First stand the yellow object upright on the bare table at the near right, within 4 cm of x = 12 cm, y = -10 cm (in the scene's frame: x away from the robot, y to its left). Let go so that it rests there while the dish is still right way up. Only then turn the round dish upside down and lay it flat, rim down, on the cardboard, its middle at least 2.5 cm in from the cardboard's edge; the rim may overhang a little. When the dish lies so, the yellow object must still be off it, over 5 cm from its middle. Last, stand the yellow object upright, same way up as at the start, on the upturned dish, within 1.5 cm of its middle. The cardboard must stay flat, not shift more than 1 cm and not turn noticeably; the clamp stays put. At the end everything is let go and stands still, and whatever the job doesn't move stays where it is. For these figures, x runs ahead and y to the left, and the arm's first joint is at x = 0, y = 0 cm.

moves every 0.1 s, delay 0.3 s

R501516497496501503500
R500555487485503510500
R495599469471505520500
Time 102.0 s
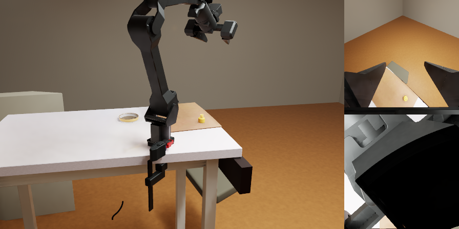C519 R541538568542565563583500444087

R484622449462506527500
R472615435461506529500
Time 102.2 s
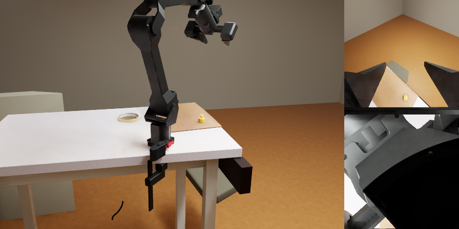C519 R541546566539572558582501443086

R466587435467505526500
R473551454479503518500
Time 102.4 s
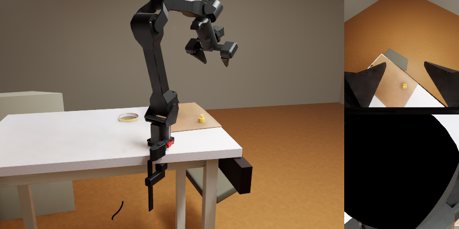C519 R539564560530586541580501441086

R488520480492501507500
R498503496
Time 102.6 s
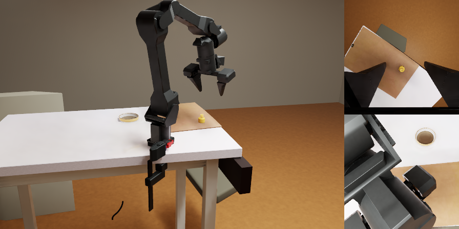C519 R531590543509599511577500436086

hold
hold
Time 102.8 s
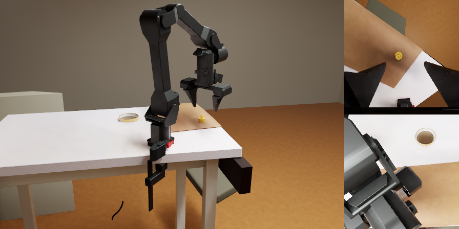C519 R528594538503600503576500435086

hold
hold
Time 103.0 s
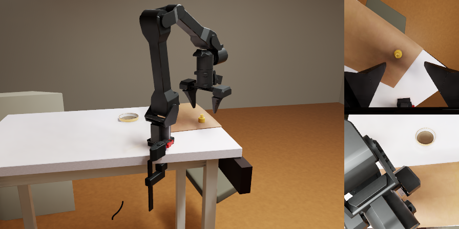C519 R528595538502600503576500435086

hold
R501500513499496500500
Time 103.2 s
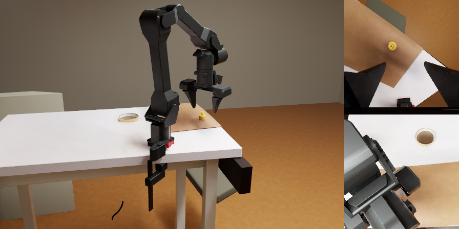C519 R528595538502600503576500435086

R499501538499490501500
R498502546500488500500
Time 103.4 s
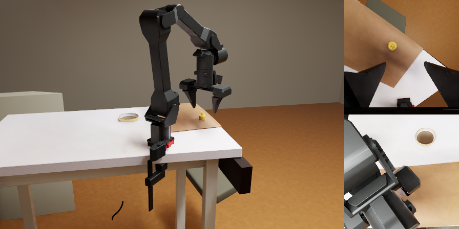C519 R528595538503600504576500435086

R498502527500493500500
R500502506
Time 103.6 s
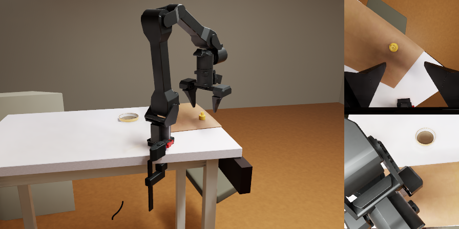C519 R528595544502600502580500441086

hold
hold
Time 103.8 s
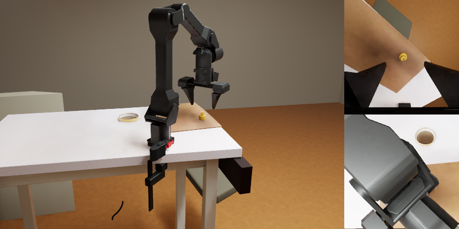C519 R528595551502600503584500446086

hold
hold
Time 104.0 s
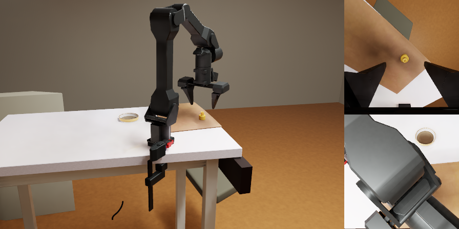C519 R528595551502600503584500446086

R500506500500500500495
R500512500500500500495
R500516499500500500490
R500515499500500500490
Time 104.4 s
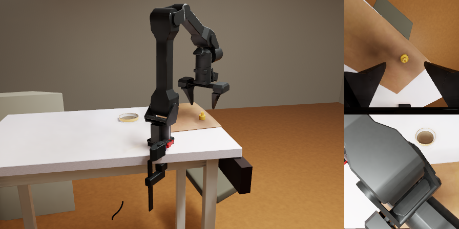C519 R528596551502600503584500446085

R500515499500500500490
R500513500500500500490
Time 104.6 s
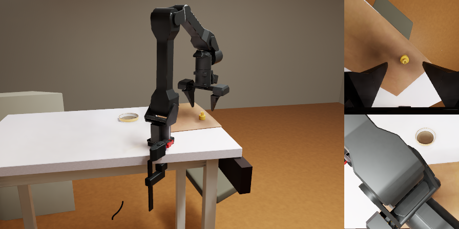C519 R528598551502600503584500446078

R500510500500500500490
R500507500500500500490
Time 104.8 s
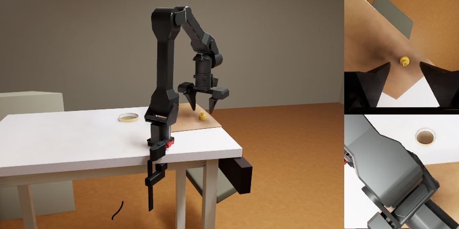C519 R528601551502600503584500446068

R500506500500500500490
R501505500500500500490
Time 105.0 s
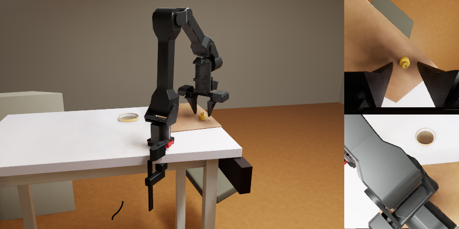C519 R528604551502600503584500445056

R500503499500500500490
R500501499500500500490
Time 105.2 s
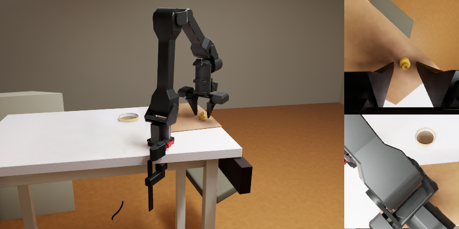C519 R528606551502600503584500445041

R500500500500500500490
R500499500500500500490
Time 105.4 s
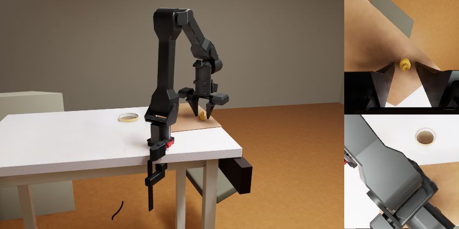C519 R528606551502600503584500445027

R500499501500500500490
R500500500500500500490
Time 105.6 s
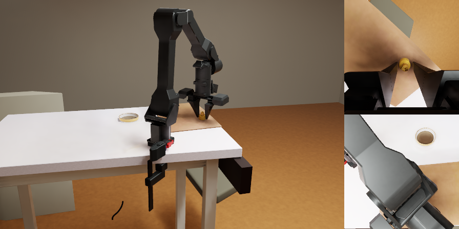C519 R528606550502600503584500445029

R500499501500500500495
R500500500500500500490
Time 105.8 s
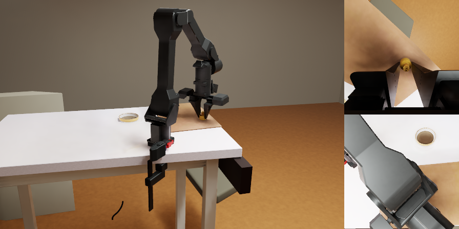C519 R528606551502600503584500445022

R500500500500500500495
R500501499500500500495
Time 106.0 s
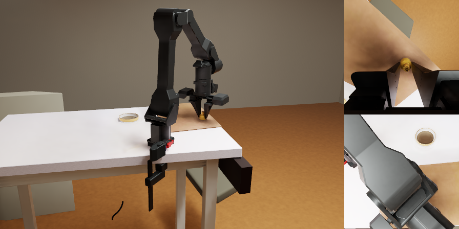C519 R528606551502600503584500445021

R500498500500500500495
R500494500500500500505
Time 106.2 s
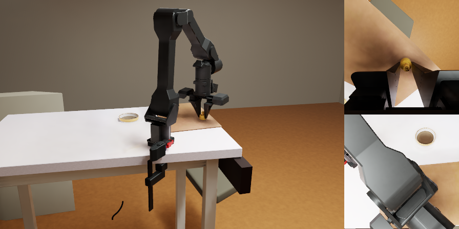C519 R528606551502600503584500445021

R499493497
R498495493500501500500
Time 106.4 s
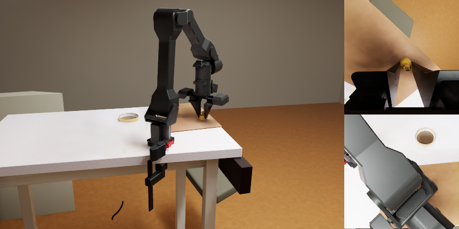C519 R528606551502600503584500445020

R498497491
R498497492500502500500
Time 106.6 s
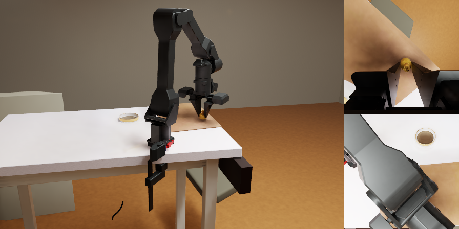C519 R528605550502600503584500445021

R498497493
R498498495
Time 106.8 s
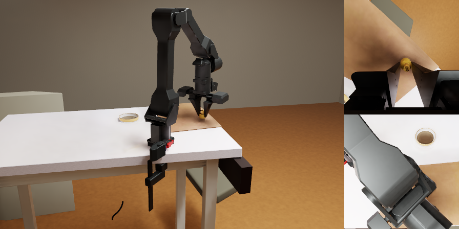C519 R527604549502600503583500445021

R498496493
R497494489500502500500
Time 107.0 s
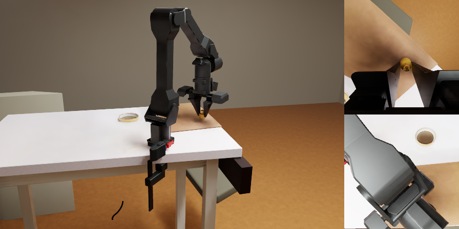C519 R527603547502600503583500444021

R496492488
R496492488500502500500
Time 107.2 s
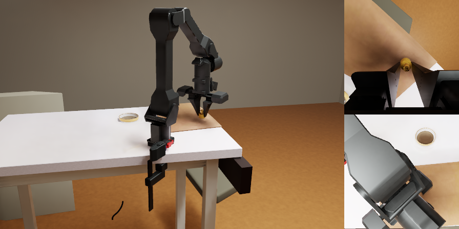C519 R526603546502600503583500444021

R498496493
R499499497
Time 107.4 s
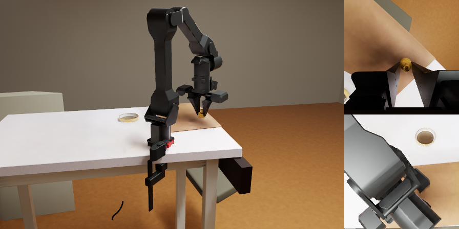C519 R526601544502600503582500443021

hold
hold
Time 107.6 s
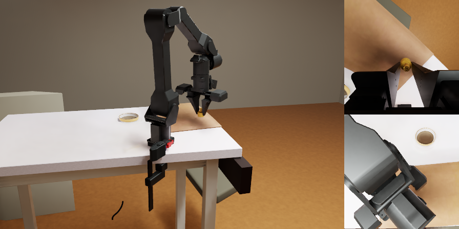C519 R525600542502600503581500442021

hold
hold
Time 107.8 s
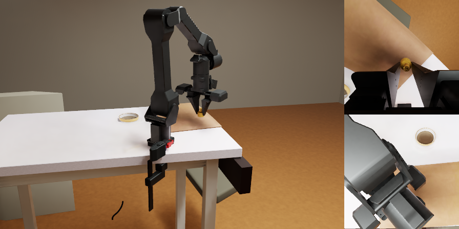C519 R525600542502600503581500442021

R502500496500502500500
R507500485500507500500
R511500470500514500500
R513500457500520500500
R510501449500523500500
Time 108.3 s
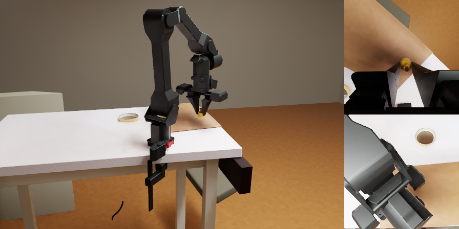C519 R526600540502600503580500440021

R505503448500525500500
R499504451500524500500
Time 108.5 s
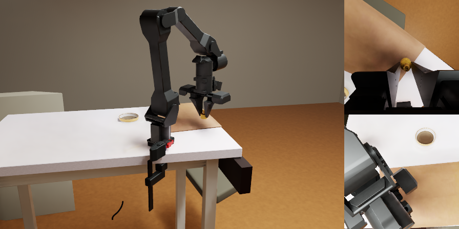C519 R528600534502600503573500431021

R495505458500522501500
R494504468500518501500
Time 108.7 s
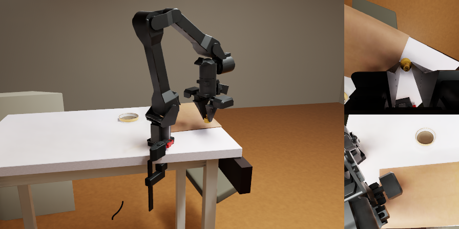C519 R530600523503600502560500420021

R495503481500511500500
R498501492500504500500
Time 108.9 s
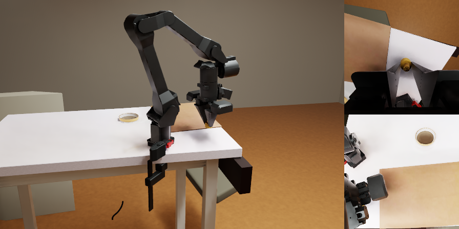C519 R529601512503600501542500409021

hold
hold
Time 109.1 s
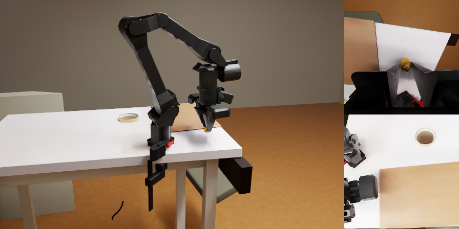C519 R528602508502600501534500406021

hold
hold
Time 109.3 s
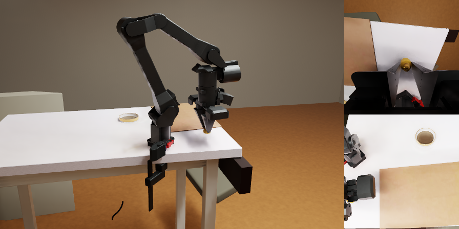C519 R528602507502600501534500406021

R500506500500500500490
R501511501
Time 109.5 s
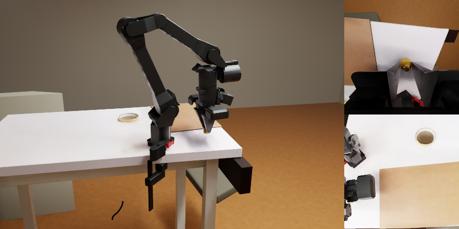C519 R528602507502600501534500406021

R499512500
R499509500
R499507500
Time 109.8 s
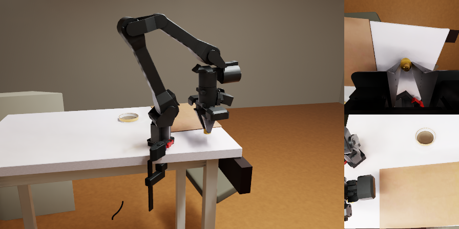C519 R528603507503600501534500406020

R500505500
R500503500
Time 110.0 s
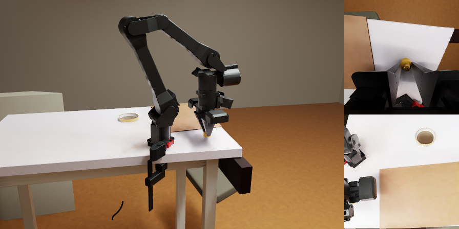C519 R528606507503600501534500406020

R500502500
R499501500500500500523
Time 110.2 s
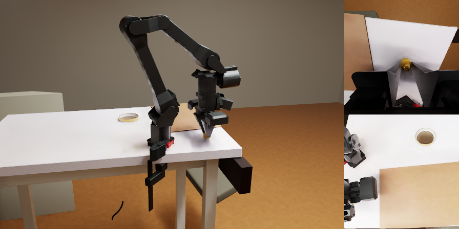C519 R528606507503600501534500406020

R499501499500500500523
R500500499499500500516
